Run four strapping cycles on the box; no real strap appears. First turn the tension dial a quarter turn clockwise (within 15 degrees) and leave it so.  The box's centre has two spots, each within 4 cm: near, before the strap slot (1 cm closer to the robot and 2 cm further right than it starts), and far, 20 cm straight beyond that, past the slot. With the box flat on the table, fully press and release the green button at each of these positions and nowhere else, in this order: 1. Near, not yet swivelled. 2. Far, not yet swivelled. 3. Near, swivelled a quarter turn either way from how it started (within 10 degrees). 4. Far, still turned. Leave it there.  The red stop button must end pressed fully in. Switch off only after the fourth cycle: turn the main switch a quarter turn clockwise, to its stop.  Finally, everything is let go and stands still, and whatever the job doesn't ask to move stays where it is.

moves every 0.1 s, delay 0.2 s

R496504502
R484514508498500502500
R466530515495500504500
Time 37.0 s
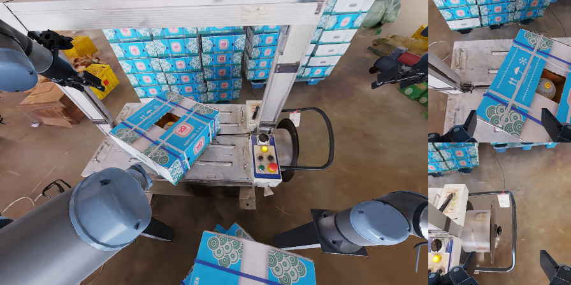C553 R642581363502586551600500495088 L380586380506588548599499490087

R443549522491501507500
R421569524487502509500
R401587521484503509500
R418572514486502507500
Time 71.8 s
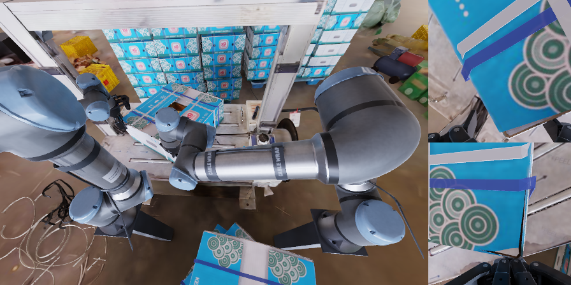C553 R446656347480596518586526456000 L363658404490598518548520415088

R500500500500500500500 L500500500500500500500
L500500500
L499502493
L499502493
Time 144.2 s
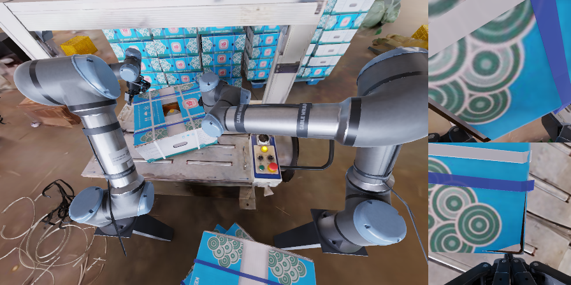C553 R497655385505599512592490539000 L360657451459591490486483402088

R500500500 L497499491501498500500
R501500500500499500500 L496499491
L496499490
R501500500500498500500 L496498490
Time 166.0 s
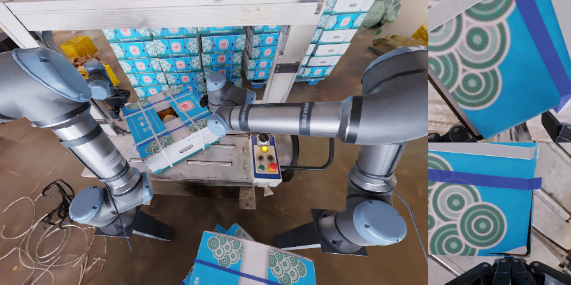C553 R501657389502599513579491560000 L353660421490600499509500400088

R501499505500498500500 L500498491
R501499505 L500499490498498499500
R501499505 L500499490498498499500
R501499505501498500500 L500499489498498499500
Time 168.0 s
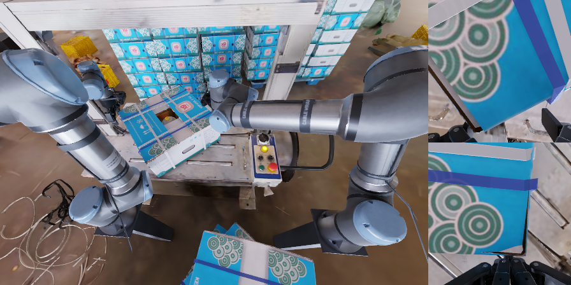C553 R503657392501599513574491566000 L352658411492599493517495402088

L500502511
L500501509
L500501505
L501500503
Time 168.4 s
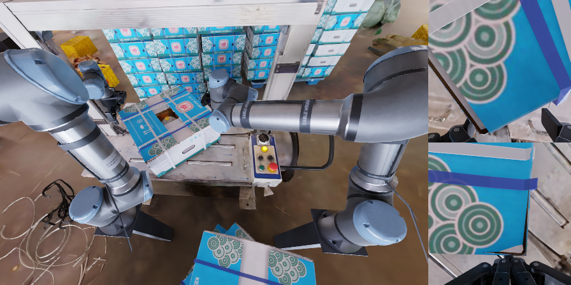C553 R503657392501599513575491565000 L352659413492600494517495401087

hold
hold
hold
hold
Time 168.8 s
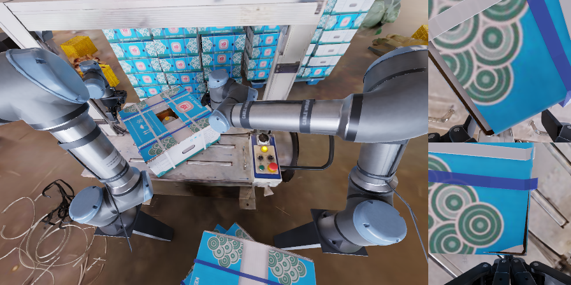C553 R503657392501599513575491565000 L352659414492600494517495401087

R501500499 L502502496499500500500
R502500498 L505504492498500500500
R499503498 L505504492
R497507497 L504503493
R496505498 L502501495
R497504499 L501500496
R499503500500499501500 L500499496
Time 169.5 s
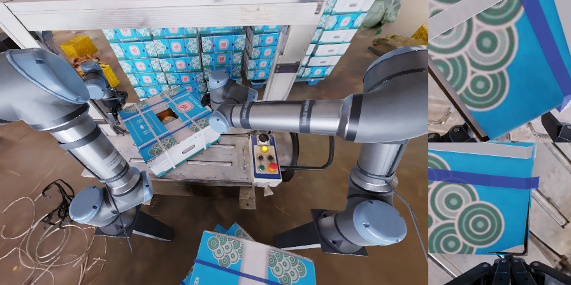C553 R502657391501599513575491566000 L353660413492599493517494402087

R500501501 L499499496
R500500502 L499499495
R500499503 L499499495499499500500
R501498504 L499499495
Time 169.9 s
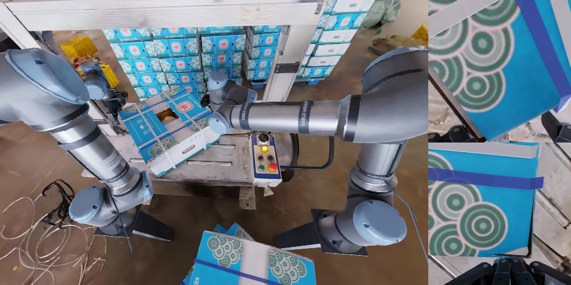C553 R502658391501599513574491566000 L353660412492599493517494402088

R501498504 L499499495
R501497505501499500500 L499499494498498500500
R501497505 L499499494
R501497505 L499499493498498501500
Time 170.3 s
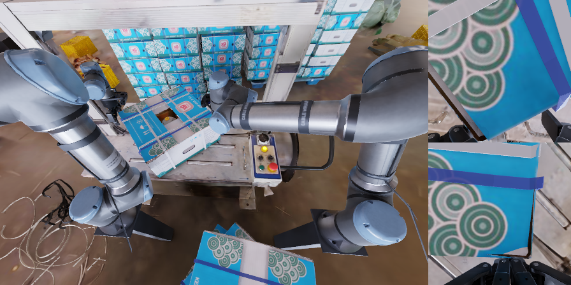C553 R502658392500599513574491567000 L353659411492599492517494402088

R501497505501499500500 L499498493497498501500
R501497505 L499498492497498501500
R501497505500498500500 L499498492497498501500
R501497504 L500498492497498500500
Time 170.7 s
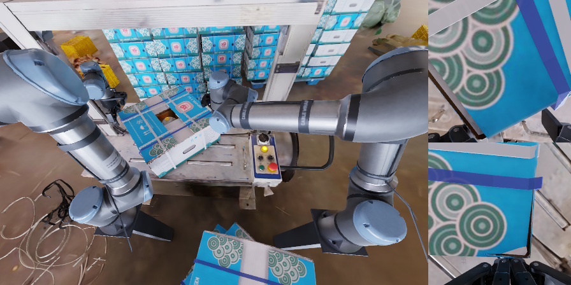C553 R502658392501599513573491567000 L353659410492599491519492402088

R501498504 L500498492497498500500
R501498504500498501500 L500498492497498500500
R501498504 L500499492497498500500
R501498504 L500498491497498501500
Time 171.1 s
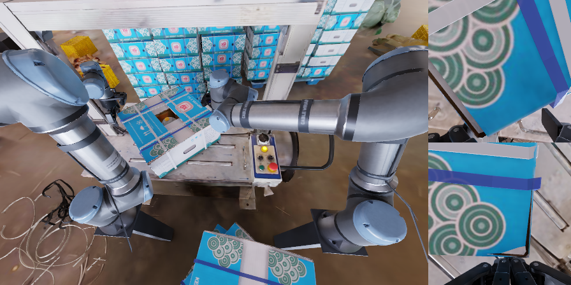C553 R503657393501599513572491568000 L353658408491599488521490403088

R501498504501498501500 L500498491497498501500
R501498504 L500498490497498500500
R501498504501498500500 L500499490498498500500
R501498504 L501499489
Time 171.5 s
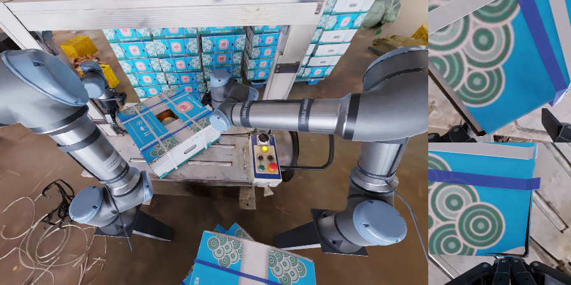C553 R503657394500599512571491570000 L352658406490599486523488403088

R501497505501498500500 L501499489498498499500
R502497505 L501499488498498499500
R502497505501498500500 L501499488498497498500
R500500500500500500500 L500500500500500500500
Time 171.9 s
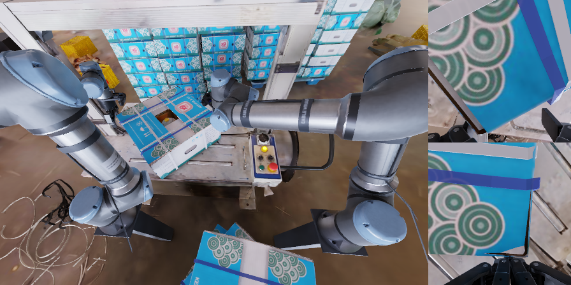C553 R503657394500599513570491571000 L352657404490598485524487404088

L500500500
R497501495 L500501507
R494502491 L500501507
R494502492 L500501507
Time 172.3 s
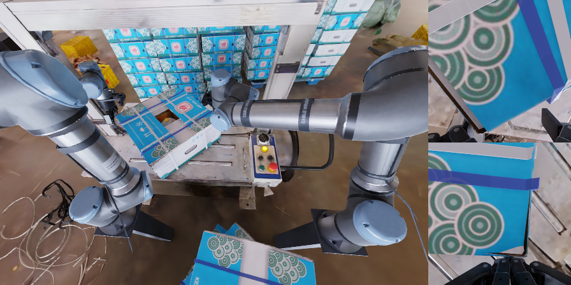C553 R504657394500599513570491571000 L352657403491598484525487404088

R496502493 L499501506
R498501496 L499500504
R499501497 L499500503
hold
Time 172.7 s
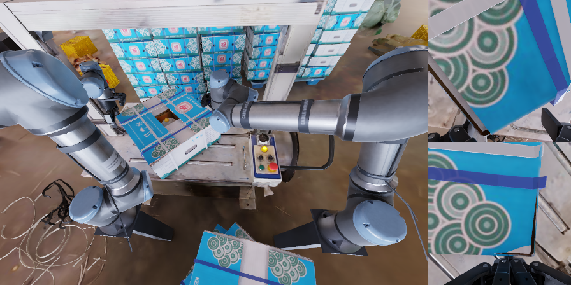C553 R502658393500599513570491571000 L353657404490598484524487404087

hold
hold
hold
hold
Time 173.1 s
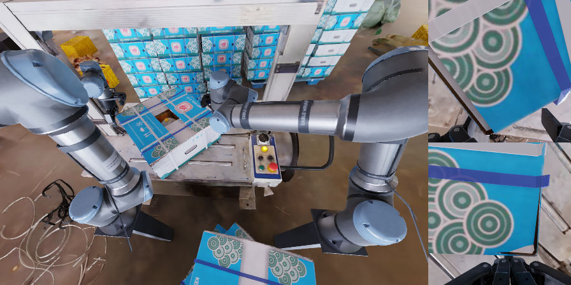C553 R502658392500599513570491571000 L352657405490598485524487404087

R501499502 L502503497
R503500505501500500500 L504506496499500499500
R503500506 L504506495
R503500506 L503504495
R503499506 L502502495
R502499505 L501501495
R502499505 L500500495499499499500
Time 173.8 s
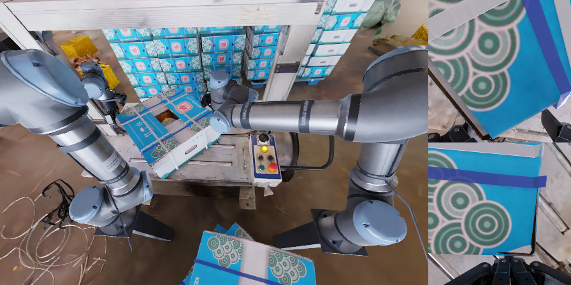C553 R503658393500599513570491571000 L353659404491598484524486404087

R501498505500499500500 L500499495
R501498505 L500499494
R501499505 L500498493499498499500
R501499505500498500500 L500498492
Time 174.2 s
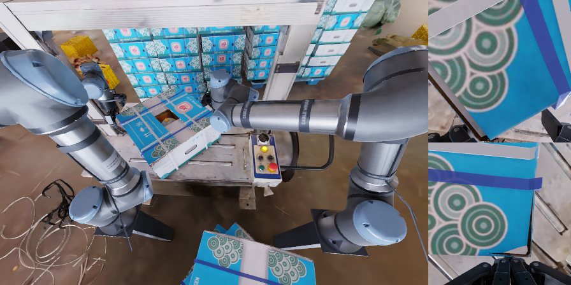C553 R503657394500599514570490571000 L353659403492598484525486404088

R501498506 L500498492499498499500
R501498507 L501499492
R501498507 L501499491498498499500
R501498507500498500500 L501499491498498499500
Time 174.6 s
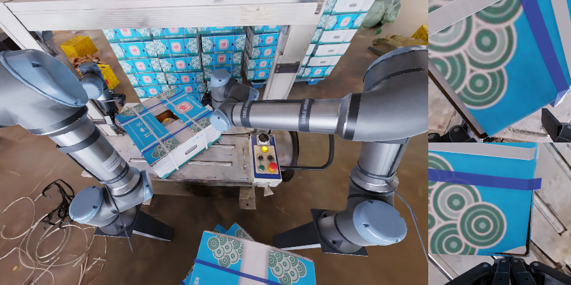C553 R503657394500599513569491572000 L353658402492598483526486404088

R501498507 L501499491498498499500
R501498507 L501499490498498499500
R501499507501498500500 L502499490498498499500
R501499507 L502499489498497499500
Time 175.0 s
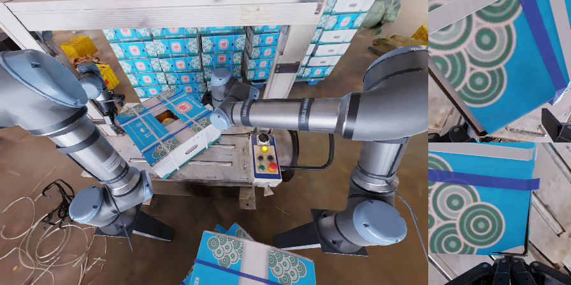C553 R504657395500599513568491573000 L353658401493598482527485405088

R500499507501498500500 L502499489498497499500
R501499508501498501500 L502499489498497499500
R500498508501497501500 L502500488
R500500500500500500500 L500500500500500500500
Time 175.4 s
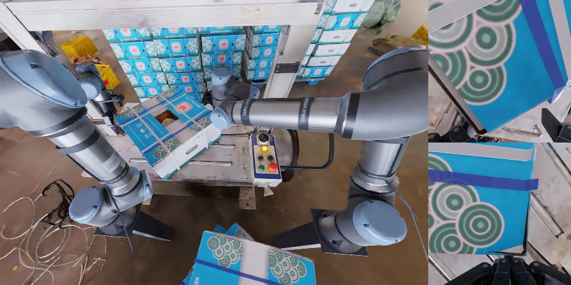C553 R504656396500599513567490574000 L353657399494598481529484406088

R500500500
R498502495 L500501506
R497503490 L500501506
R497503490 L500501506
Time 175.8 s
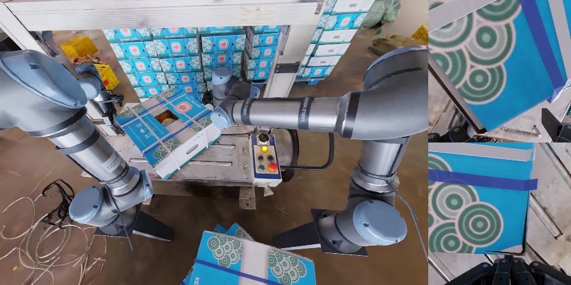C553 R504656396499599513566490574000 L353657399494598481530484406088

R498502492 L500500504
R499501496 L500500502
R499501498
hold
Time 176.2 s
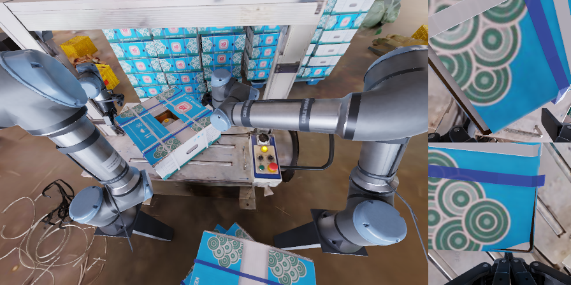C553 R503657394500599513567490574000 L353658400494598481529484406087

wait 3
R501502504 L502502498499501500500
R500505508500501501500 L504504498499502499500
R500504508 L504503497
R500503508 L503503496
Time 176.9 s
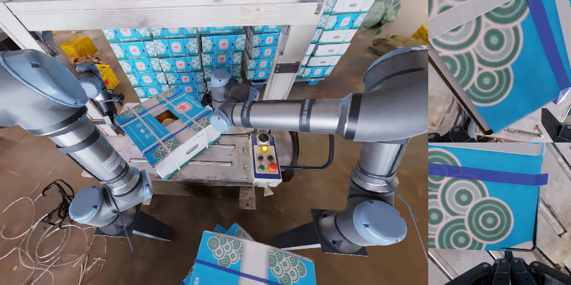C553 R503657394500599513567490574000 L353658400494598481529484406087

R500501506500500500500 L502502496499500499500
R500500505 L501501495
R500499505 L500500495
R501499505500499500500 L500500495
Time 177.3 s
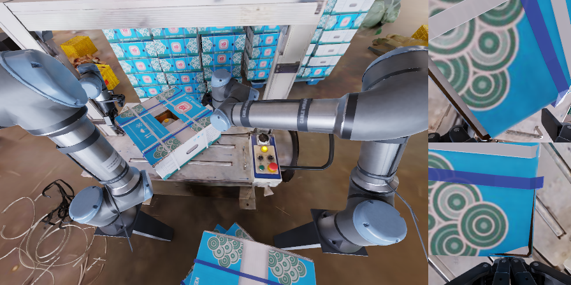C553 R503658396499599513567491574000 L353658400494598481528483405087

R501498506 L500499494500498500500
R501498506501498501500 L500499493
R501497507 L501499493
R500497507 L500499492
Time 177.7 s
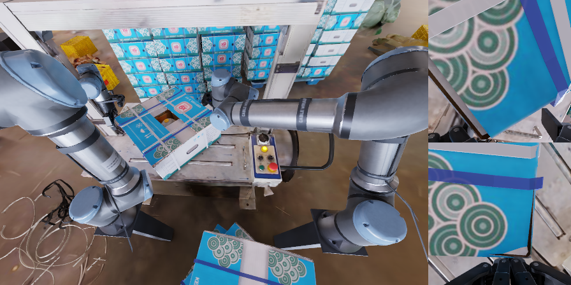C553 R504658396499599513566491574000 L353658399495598481529483406088

R500497507 L501499492499498500500
R500497506501498500500 L501499492
R500497506 L501500492
R500497506 L501500491499498499500
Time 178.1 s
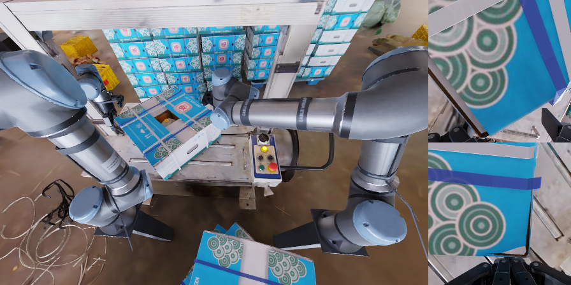C553 R504657397499599513566491575000 L353658398495598481530483406088

R500497507500498500500 L501500491
R500497507 L502500490500498499500
R500497507500498501500 L502500490
R500497507 L502500490500498500500
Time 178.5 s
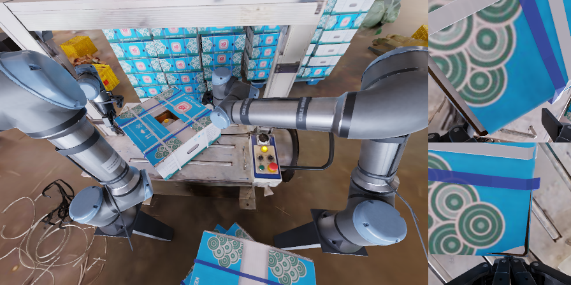C553 R504657398499599513564490576000 L353658396495598481531483407088

R500498507500498501500 L502500489500497500500
R500498507 L502500489
R500498507501497501500 L502499489
R500498506 L502499489499497499500
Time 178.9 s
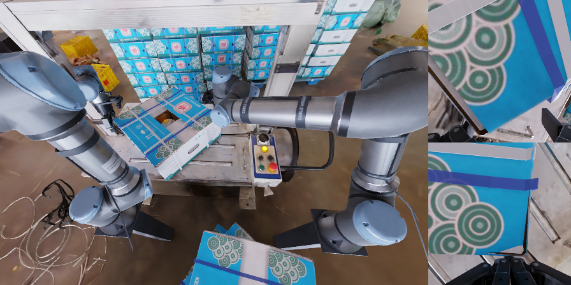C553 R504657399499599513563491577000 L353657394495598481533484407088

R500498506501497500500 L503499488
R500498507 L503499488499497499500
R500498507500497500500 L503500487
R501497507 L503500487499497499500
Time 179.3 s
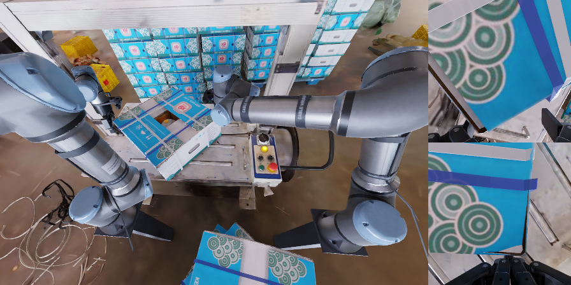C553 R505656400498599513561491578000 L353657392496598481535483408088

R500500500500500500500 L500500500500500500500
L500500500
L499501507
L499501507
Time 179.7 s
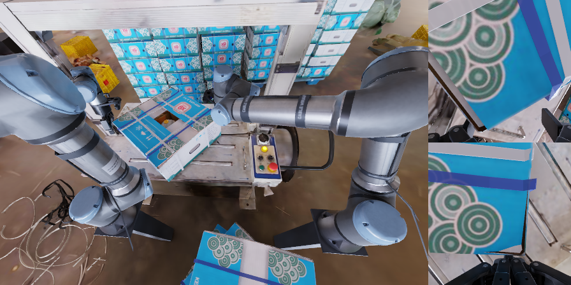C553 R505656400498599513561490579000 L353657390496598481537483408088

L499501506
L499500504
L500500502
hold
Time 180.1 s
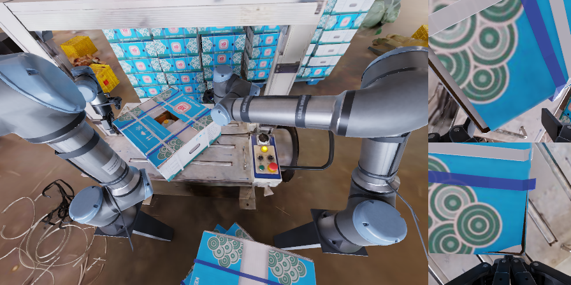C553 R505656400498599513561490579000 L353657392496598480536483408087

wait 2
R501500499 L502503501
R502500498 L504506501
R500503497 L504505501
R497506495 L503505500
R497505497 L502503499
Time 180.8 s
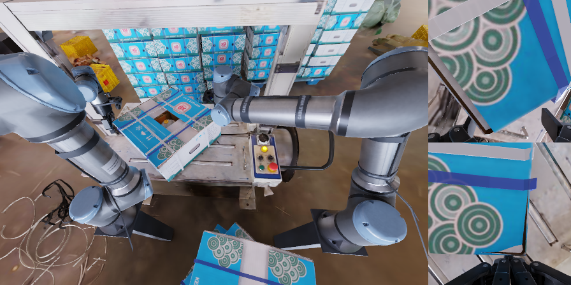C553 R505657400498599513561490579000 L354658392496598481536484408087

R497504499 L502502497
R498503501 L501501496499499499500
R499501502 L501500495
R500500503 L501500495
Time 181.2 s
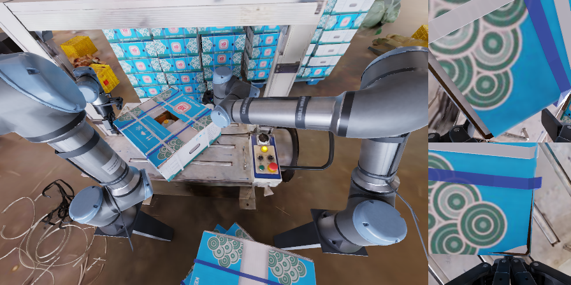C553 R504657400498599513561490579000 L354658392496598481536483408087

R500498504500499500500 L500499494
R500498505 L500499494500498500500
R500497506 L500499494
R500497507500499500500 L500499493
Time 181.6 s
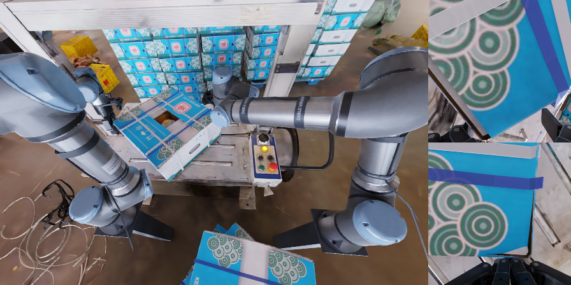C553 R504658400498599513561491579000 L354658392496598480536483408087

R501496508501499501500 L501499492
R501497508501498501500 L501499492500498500500
R500497508 L502499491
R500497508 L502500491499498499500
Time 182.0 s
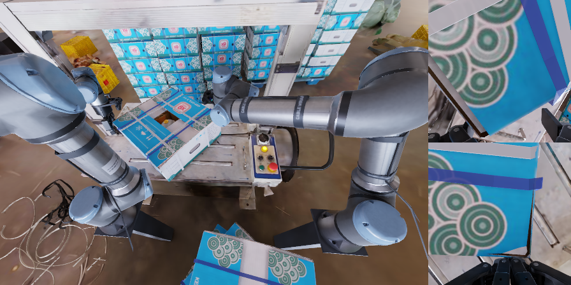C553 R504658400498599513560491580000 L354658391496598481537483409088

R500497508500498500500 L502500491499498499500
R500496508 L502500490499497499500
R500497508500498500500 L503500490
R500497508 L503500489
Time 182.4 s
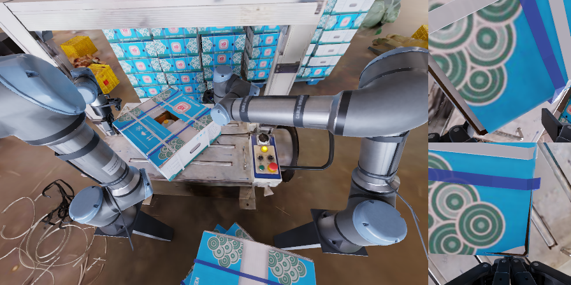C553 R504657402498599513559491581000 L354658389496598481538484409088

R500497509501498500500 L503500489499497499500
R500497509501498501500 L503500488
R500497509501497501500 L503500488499497499500
R500497509 L504500488499497500500
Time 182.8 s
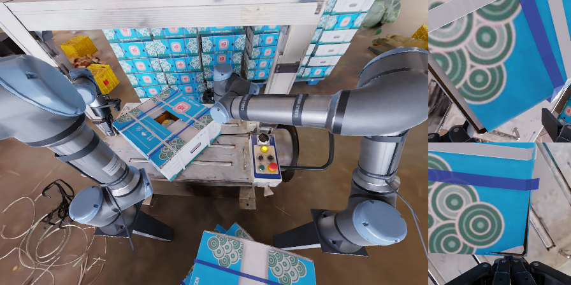C553 R505657403498599513557491582000 L354657388497598480540483410088

R500496509501497501500 L504500487499497500500
R499496509 L504500487500497500500
R500500500500500500500 L500500500500500500500
L500500500
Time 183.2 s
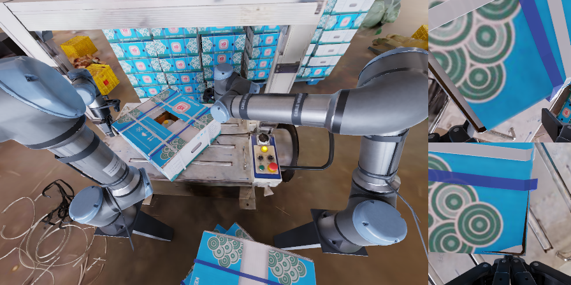C553 R505656404497599513555491583000 L354657386497598480542483411088

R499501495 L499501507
R499501495 L499501507
R500501495 L499500506
R500501496 L499500503
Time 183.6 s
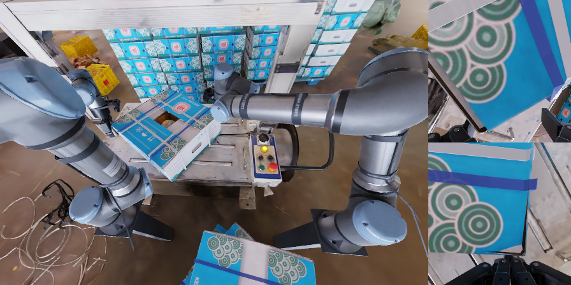C553 R505657404497599513555491583000 L354657386497598480542483411087

R501500498
hold
hold
hold
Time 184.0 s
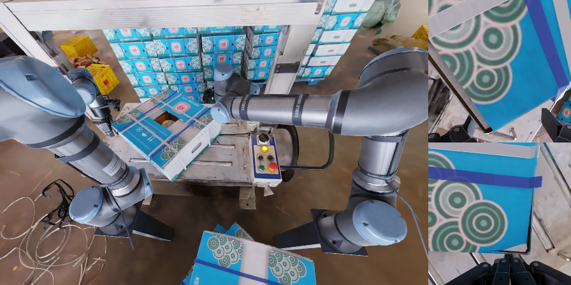C553 R505657403497599513555491583000 L354657386497598480542483411087

hold
R499499501 L502503500
R498500501501502500500 L505505500
R498499502 L505505499
R498499503 L505505498
R499499504500500500500 L503503497
R499499504 L502502496
R500499504 L501500495
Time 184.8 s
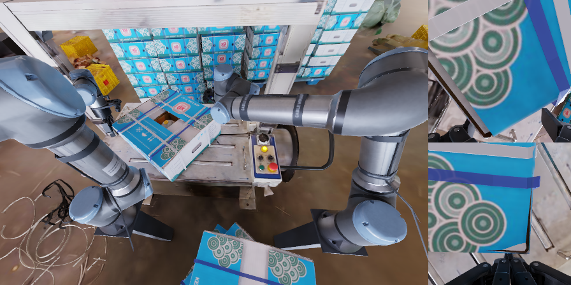C553 R504656403497599514557490582000 L355658386497598480542483411087

R500500505 L501499495
R500499505 L501499495500499500500
R500499506500499500500 L501499494
R500498506 L502499493
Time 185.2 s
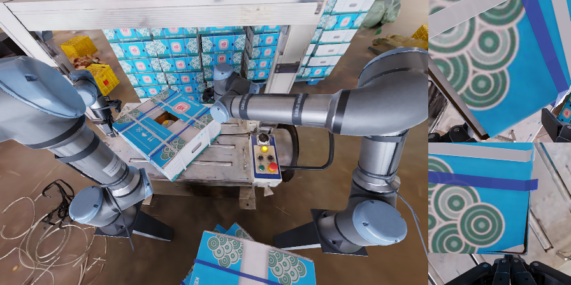C553 R504656404498599513556490582000 L355658386497598480542483411087

R500498507500498501500 L502499492499498500500
R499498507 L502500492
R499498507500498501500 L502500491499498499500
R499498507501498500500 L502500491
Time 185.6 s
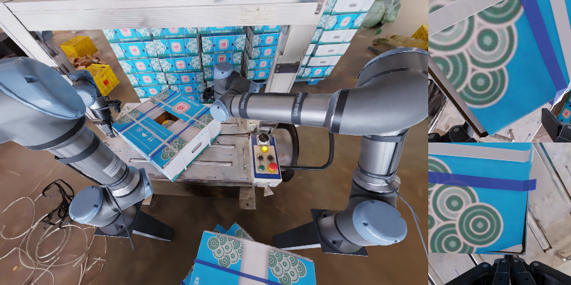C553 R505656405498599513555491583000 L355658385497598481543484411088

R499499507501498500500 L503500491499498499500
R499499507501498500500 L503500490499498499500
R499499507501497500500 L504500490499497500500
R499499507 L504500489
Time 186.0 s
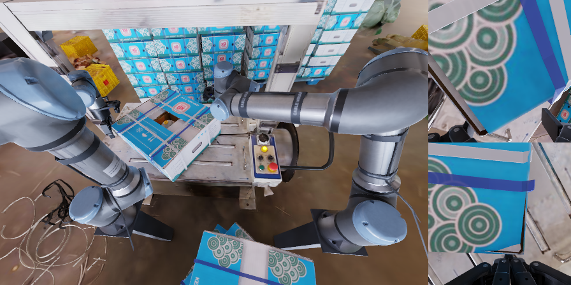C553 R505655406497599513554491584000 L355658383498598480544483412088

R499498508 L504500489
R499498508500497501500 L504500489500497500500
R499498508 L504500489
R499498508 L504500489
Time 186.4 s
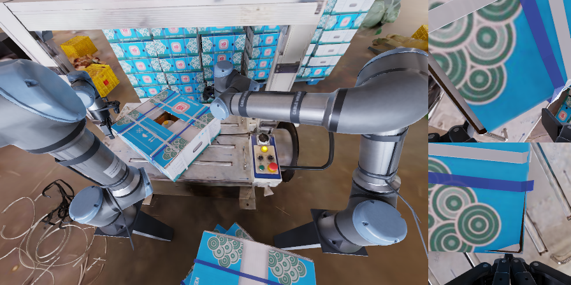C553 R505655407497599513552490585000 L356657381498598480546483413088

R499498508500497501500 L504500489500497499500
R499499508 L504500488499497499500
R499499508500497500500 L505500488499497499500
R499499507500497500500 L505500487499497499500
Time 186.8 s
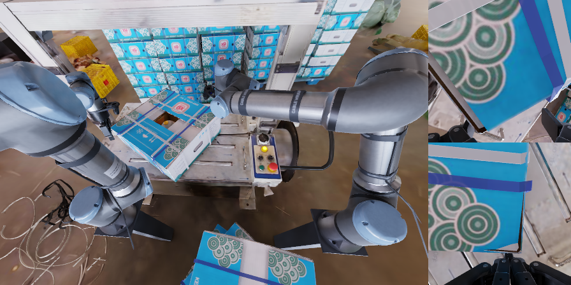C553 R505655409497599513550491586000 L356657379498598481548484414088

R499499507500497500500 L505500487499497499500
R499499507500497500500 L506500486499497499500
R499499507500497500500 L506500486499497499500
R499498507501497500500 L506500486499497499500
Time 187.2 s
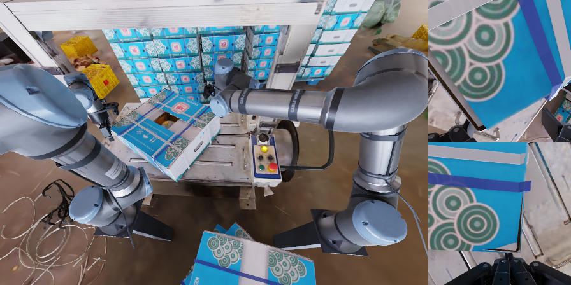C553 R505654410496599512549491587000 L356657377499598481550484415088

R499498507501497501500 L506500486
R500500500500500500500 L500500500500500500500
R500500500
L498501506
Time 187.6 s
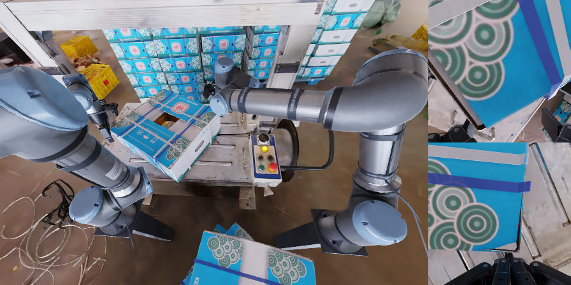C553 R505654411496599512547491588000 L357657375499598480552484416088

L498501506
L498501506
L499500504
hold
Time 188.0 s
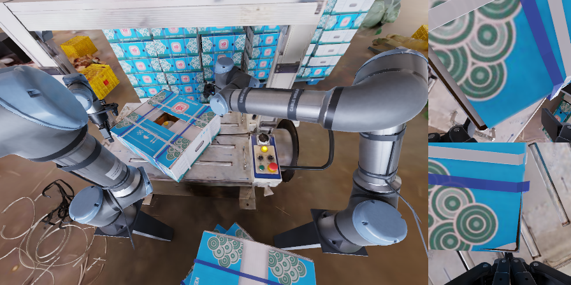C553 R505654411496599512547491588000 L357657376500598480551483416087

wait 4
R501500500 L503503501
R502500499 L505506502499502499500
R500505496 L505506502
R499510494 L504506501
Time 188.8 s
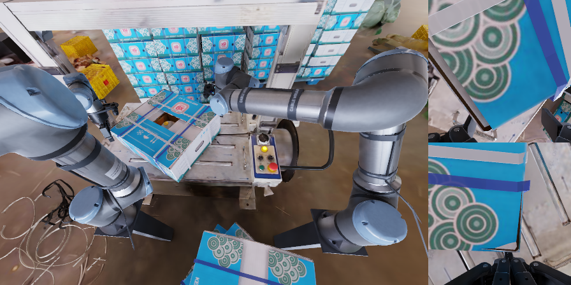C553 R505654411497599512547491588000 L357657377499598480551484416087

R498514493 L503504500
R496513494 L502502500
R495511495
R496508498 L501501498
